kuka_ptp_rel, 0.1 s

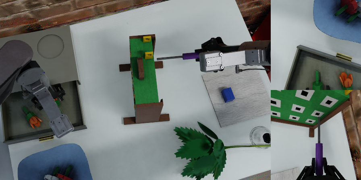R joints 59 79 -82 -101 24 4 33, 453 -256 131, 45 48 -75, 89 -16 42, 17. L joints -89 28 121 -69 5 -33 -57, 463 170 47, -5 -2 -100, -28 96 0, 41. Camera 157 14 980, 28 -8 -96, -28 -96 0

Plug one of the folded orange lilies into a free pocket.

R: GRIP(0.0)
L: PTP_REL {A1 0.43, A2 -0.21, A3 0.06, A4 0.48, A5 0.38, A6 0.00, A7 0.47}
L: GRIP(39.5)
